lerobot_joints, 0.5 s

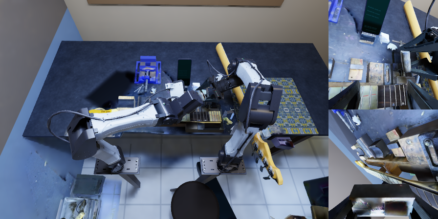R joints -7 104 79 -78 -52 18, 304 -151 164, -5 80 -60, -53 -53 -67, 62. L joints -66 81 65 -32 -33 -64, 235 -59 219, 73 -30 -62, 0 -90 43, 59. Camera -178 38 873, 49 -1 -87, 0 -100 1
{"right_j1.pos": -6.8, "right_j2.pos": 103.8, "right_j3.pos": 79.3, "right_j4.pos": -78.5, "right_j5.pos": -52.3, "right_j6.pos": 17.5, "right_grip.pos": 63, "left_j1.pos": -66.5, "left_j2.pos": 81.3, "left_j3.pos": 65.1, "left_j4.pos": -31.5, "left_j5.pos": -33.1, "left_j6.pos": -64.3, "left_grip.pos": 61}

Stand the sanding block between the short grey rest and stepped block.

{"right_j1.pos": -1.5, "right_j2.pos": 101.5, "right_j3.pos": 74.5, "right_j4.pos": -68.2, "right_j5.pos": -60.9, "right_j6.pos": 35.1, "right_grip.pos": 44, "left_j1.pos": -65.2, "left_j2.pos": 84.9, "left_j3.pos": 65.9, "left_j4.pos": -26.7, "left_j5.pos": -33.9, "left_j6.pos": -62.9, "left_grip.pos": 60}
